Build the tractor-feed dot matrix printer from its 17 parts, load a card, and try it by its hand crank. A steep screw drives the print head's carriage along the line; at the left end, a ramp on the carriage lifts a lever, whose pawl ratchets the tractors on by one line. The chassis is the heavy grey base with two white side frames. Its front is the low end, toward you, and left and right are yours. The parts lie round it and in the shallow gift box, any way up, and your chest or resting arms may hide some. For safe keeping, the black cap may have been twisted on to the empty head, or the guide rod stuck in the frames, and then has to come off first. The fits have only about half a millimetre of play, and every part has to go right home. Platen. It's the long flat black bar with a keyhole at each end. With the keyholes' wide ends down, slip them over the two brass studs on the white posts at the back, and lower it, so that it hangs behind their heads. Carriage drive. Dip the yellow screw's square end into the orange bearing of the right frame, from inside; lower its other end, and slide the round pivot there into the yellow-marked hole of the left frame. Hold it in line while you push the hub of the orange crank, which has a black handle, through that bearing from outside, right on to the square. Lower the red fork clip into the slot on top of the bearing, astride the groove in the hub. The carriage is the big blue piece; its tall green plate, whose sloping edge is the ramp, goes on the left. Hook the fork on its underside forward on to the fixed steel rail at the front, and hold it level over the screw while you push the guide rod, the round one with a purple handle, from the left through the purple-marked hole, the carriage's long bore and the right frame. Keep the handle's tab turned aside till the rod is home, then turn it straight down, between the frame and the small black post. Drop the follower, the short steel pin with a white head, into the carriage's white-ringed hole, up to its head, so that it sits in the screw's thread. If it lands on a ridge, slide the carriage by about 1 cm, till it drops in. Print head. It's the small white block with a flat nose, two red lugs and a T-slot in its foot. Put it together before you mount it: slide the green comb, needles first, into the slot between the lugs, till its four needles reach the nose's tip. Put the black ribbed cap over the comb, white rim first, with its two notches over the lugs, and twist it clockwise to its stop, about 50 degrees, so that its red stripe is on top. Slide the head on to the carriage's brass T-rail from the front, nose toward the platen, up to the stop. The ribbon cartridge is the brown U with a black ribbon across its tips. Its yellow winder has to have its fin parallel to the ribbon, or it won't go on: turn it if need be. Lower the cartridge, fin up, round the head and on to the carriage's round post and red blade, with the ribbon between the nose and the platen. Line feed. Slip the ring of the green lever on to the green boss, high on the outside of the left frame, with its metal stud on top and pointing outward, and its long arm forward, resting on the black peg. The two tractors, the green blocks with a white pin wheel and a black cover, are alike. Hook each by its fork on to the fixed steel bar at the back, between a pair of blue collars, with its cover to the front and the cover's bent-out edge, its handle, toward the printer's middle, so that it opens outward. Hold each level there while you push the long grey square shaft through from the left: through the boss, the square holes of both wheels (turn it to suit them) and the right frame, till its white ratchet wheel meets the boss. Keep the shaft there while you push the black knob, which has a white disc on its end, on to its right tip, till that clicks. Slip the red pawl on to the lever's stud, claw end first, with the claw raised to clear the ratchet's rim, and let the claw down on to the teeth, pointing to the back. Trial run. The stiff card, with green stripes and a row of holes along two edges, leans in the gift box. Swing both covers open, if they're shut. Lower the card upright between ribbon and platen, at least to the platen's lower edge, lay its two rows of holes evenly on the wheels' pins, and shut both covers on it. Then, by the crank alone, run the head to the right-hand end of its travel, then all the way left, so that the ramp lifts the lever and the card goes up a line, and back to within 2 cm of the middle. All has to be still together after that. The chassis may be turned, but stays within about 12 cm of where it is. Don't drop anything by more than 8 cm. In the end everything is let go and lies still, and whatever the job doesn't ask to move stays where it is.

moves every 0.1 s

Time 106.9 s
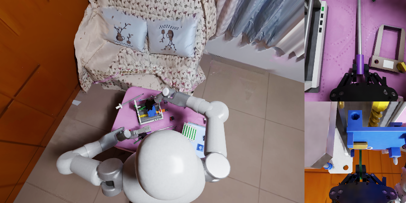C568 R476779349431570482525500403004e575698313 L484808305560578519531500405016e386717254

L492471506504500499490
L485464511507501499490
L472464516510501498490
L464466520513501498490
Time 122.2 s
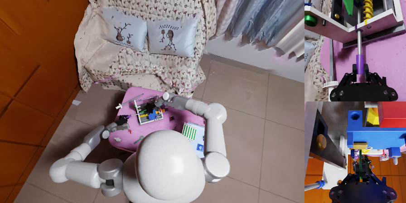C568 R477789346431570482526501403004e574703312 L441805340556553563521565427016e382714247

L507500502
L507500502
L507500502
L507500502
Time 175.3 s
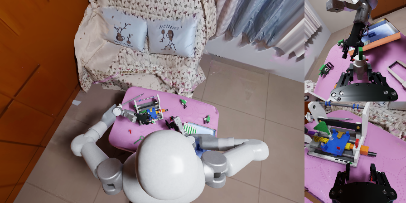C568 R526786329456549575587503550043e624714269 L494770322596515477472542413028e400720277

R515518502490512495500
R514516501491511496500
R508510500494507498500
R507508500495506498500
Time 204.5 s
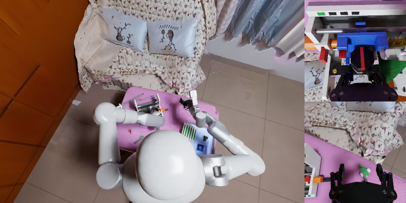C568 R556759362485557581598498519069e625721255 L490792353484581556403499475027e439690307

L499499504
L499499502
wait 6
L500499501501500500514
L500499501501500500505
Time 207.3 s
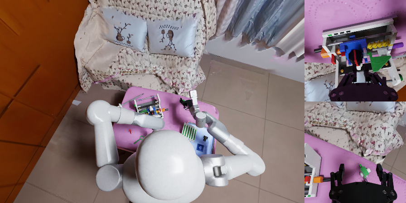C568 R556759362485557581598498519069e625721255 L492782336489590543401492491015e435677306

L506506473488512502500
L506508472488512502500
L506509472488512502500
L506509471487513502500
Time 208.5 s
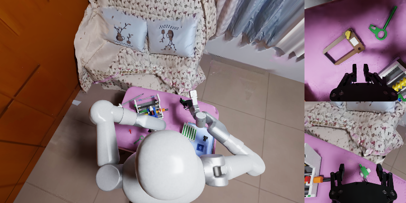C568 R556759362485557581598498519069e625721255 L493792299488599495414492550015e438680307

L502504484494506500500
L501502484494507500500
L501502484494506500500
L500503486494505500500
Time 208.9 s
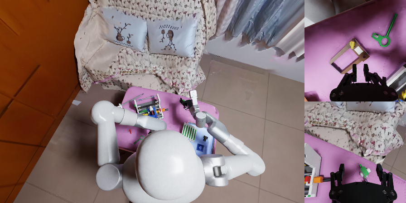C568 R556759362485557581598498519069e625721255 L493793293487598488419496558015e438682307

L500502490496503500500e497509500
L501502493497502500500e496509500
L502501492497502499500
L501501492497503499500
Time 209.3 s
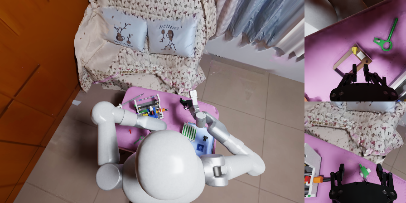C568 R556759362485557581598498519069e625721255 L492794289485598483422499562015e438685307

L501501492497503499500
L501501491497503500500
L501501494
L501501497
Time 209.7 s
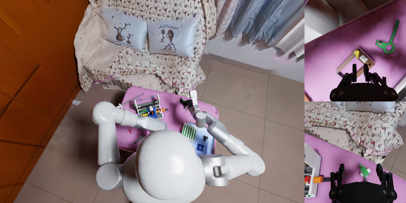C568 R556759362485557581598498519069e625721255 L492794287485597481424500564015e438686307

hold
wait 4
L501506498499502500500
L501513497499505500500
L499520495499506500500
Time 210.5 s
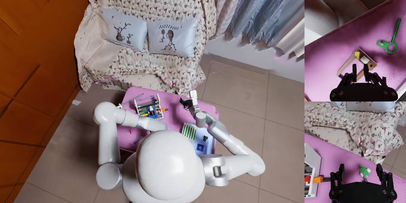C568 R556759362485557581598498519069e625721255 L493798287484597481427501568015e439688308

L499521495499505500500
L498517495499504501500e499523498
L499513496e496522497
L500512495
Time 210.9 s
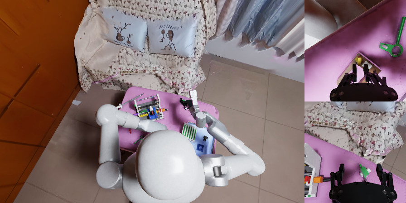C568 R556759362485557581598498519069e625721255 L492804285482597482430501572015e440696307

L499510497
L499509498
L499507499
L499506499
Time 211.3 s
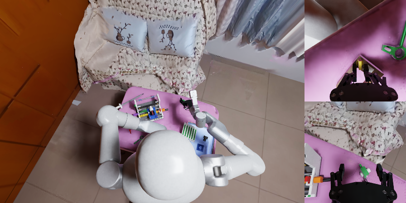C568 R556759362485557581598498519069e625721255 L492807285482597481430501572015e439699307

L499506499e496511497
L499507498e496512497
L500505497
L500502499
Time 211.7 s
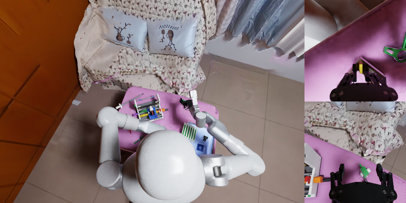C568 R556759362485557581598498519069e625721255 L491809284482597481430501572015e439702306

hold
L500500501500500500485
L500500501500500500485
L500500500500500500493
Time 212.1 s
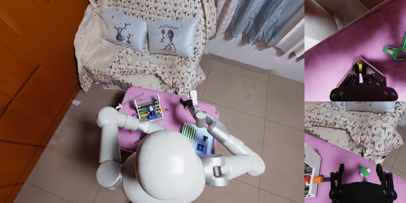C568 R556759362485557581598498519069e625721255 L491810284482597481430501572006e439702306

L500500500500500500495
L500500500500500500495
L500500500500500500495
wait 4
L500500500500496500495
L500500500500492500495
L499500500500486500495
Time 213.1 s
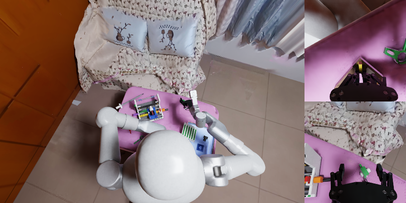C568 R556759362485557581598498519069e625721255 L492810284484597480424501565006e437702306

L499500500500482500495
L498500500500481500495
L498500499500482500495
L499500499500481500495
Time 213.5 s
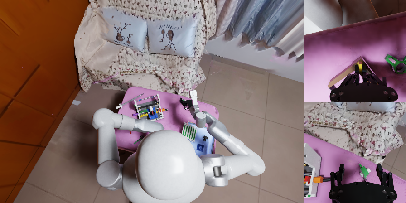C568 R556759362485557581598498519069e625721255 L491810285490597477409501543006e432703304

L499500499499481500495
L499500499499481500495e490496498
L498500499500481500495e490495498
L497500500500482500495
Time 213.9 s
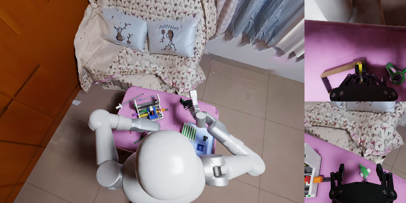C568 R556759362485557581598498519069e625721255 L492810284497597474401501516006e427702303

L497500500500482500495
L498500499500481500495
L499500499499481500495
L499500499499485500495
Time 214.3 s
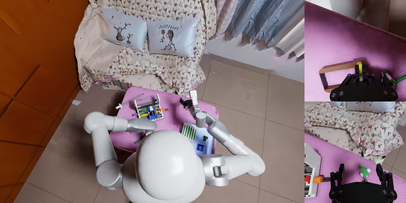C568 R556759362485557581598498519069e625721255 L491810285503597474400501492006e422703301

L500500499500489500495
L500500499500494500495
hold
hold
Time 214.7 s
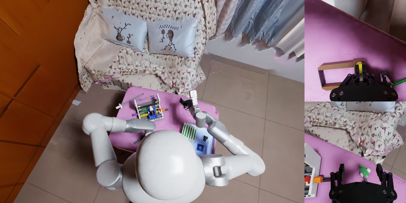C568 R556759362485557581598498519069e625721255 L491810285506597475402501482006e419704300

hold
L500500499500497500495
L500500499500494500495
L500500499499494500495
L499500499499494500495
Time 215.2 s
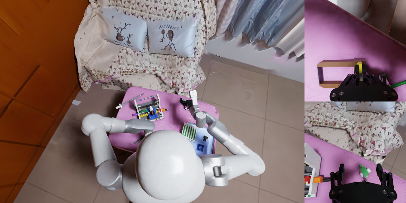C568 R556759362485557581598498519069e625721255 L491810284507596475403501475006e418705299

L500500500500496500495
hold
hold
hold
L500491500
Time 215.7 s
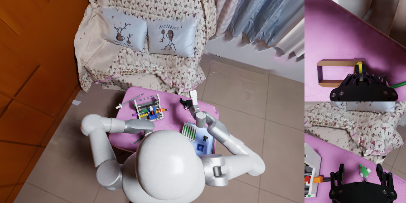C568 R556759362485557581598498519069e625721255 L491809284508596475404501473006e417704299

L500482500
L504474508501496500495
L508471514501492500495
L513474522501487500495
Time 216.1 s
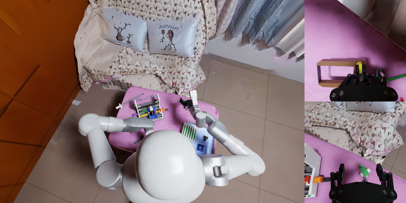C568 R556759362485557581598498519069e625721255 L493800286510596475407500464006e416701299

L516479526501483500495
L517481528501481500495
L518481527501481500495e505491505
L518480528501481500495e506490505
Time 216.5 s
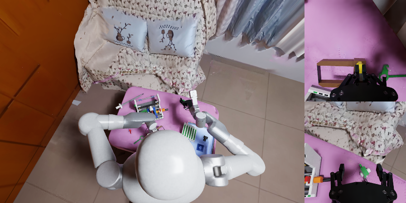C568 R556759362485557581598498519069e625721255 L500792296516596479420500440006e417699300

L517480529502481500495
L516480527501481499495
L515480525501481499495
L513481526501481500495
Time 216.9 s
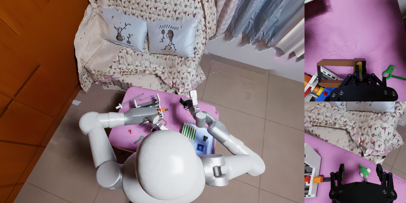C568 R556759362485557581598498519069e625721255 L506785307521597485441500420006e418698300

L512482524500482500495
L509484524500481499495
L506485524500481499495
L502488524500481500495
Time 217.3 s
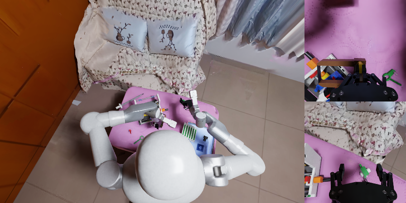C568 R556759362485557581598498519069e625721255 L508779316524597491465500406006e419699301

L500490524501481500495
L497494523500481499495
L495496522500481499495
L492498522500480500495
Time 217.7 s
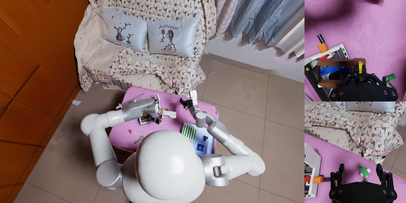C568 R556759362485557581598498519069e625721255 L507776326525597499493501400006e418703299

L492499521499481499495
L490501521499481499495e496510495
L490502519500482499495e496498498
L492501513500489500495
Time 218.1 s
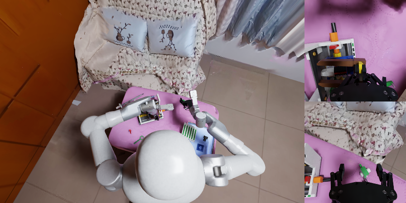C568 R556759362485557581598498519069e625721255 L504777333526596505518500402006e416706298

L492502512500492501495
L494503511500492500495
L494504510501493500495
L495503508500494500495
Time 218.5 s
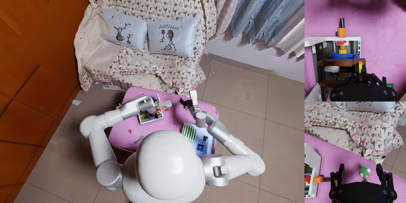C568 R556759362485557581598498519069e625721255 L501779337525596507528500404006e416704298

L497505504500497500495e500493502
L498506503
L499505503501499501495
L500505503
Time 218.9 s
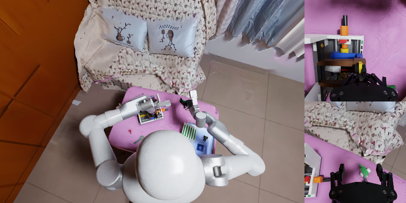C568 R556759362485557581598498519069e625721255 L500781338524597509531501405006e416703298

L502504500e502487504
Le501485504
L498497505
L500497503
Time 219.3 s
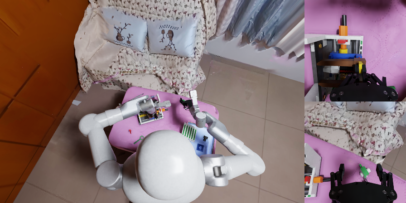C568 R556759362485557581598498519069e625721255 L500782338524597508531500405006e416701299

L501498501
L501498501
L501498501
L501498501
L501498501
L501498501
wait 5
L500500499500499499495
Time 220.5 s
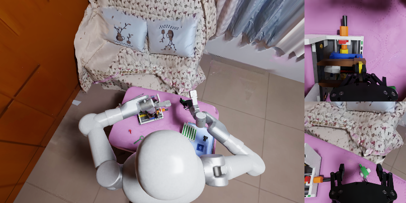C568 R556759362485557581598498519069e625721255 L501782338525597508531500405006e416700299

L500503499
L499507498e501488503
L499507499e503483505
L496504503
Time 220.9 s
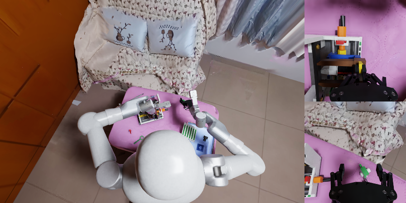C568 R556759362485557581598498519069e625721255 L501784337525596508532500405006e417697300

L498505502
L499506500
L499506499e504489504
L500505499e505486504
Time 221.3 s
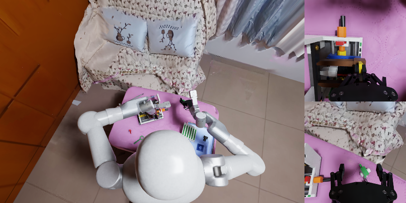C568 R556759362485557581598498519069e625721255 L501785337526596508532500405006e417695301

L498505501
L498507501
L498506501
L498508499e505494503
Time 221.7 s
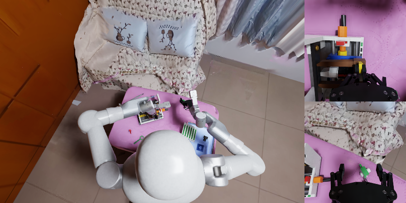C568 R556759362485557581598498519069e625721255 L501787337526596509532500405006e418694301

L499509500e506493503
L499505501
L499502501
hold
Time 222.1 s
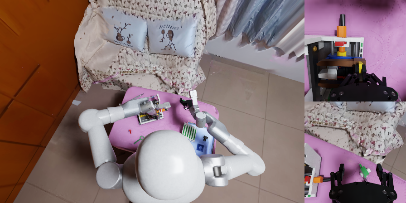C568 R556759362485557581598498519069e625721255 L501789337525596508532500405006e420692302

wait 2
L499501500500500500514
L499501500500500500513
L499500500500500500511
hold
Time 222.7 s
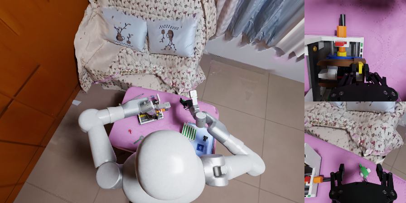C568 R556759362485557581598498519069e625721255 L501789338525596508532500405018e420692302

hold
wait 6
L500493500
L500486500
L498478498
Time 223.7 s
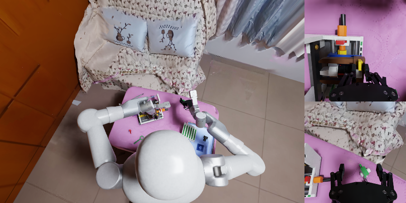C568 R556759362485557581598498519069e625721255 L500785337525596508531500405018e418690301

L494473494500499500500
L485485486499497500500e485484492
L479499480499496500500e480488489
L477506480499497502500
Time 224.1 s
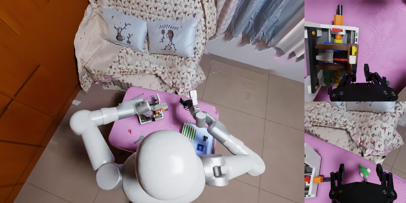C568 R556759362485557581598498519069e625721255 L495781332525597508535499406018e413686299

L479508479499497501500
L478511476499496501500
L476515472498496501500
L485510481e489497492
